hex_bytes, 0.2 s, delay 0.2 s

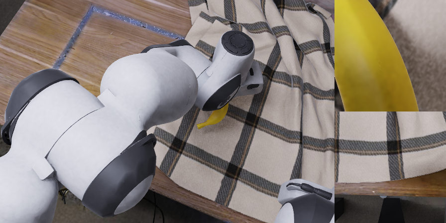R 287 692 68, -2 100 -2, 93 1 -37, 78. L 148 939 414, 1 100 0, 99 0 13, 34. Camera 991, 0 93 37, 100 0 0

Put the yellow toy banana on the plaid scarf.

8008008008008008000007FA80183B800800800A79
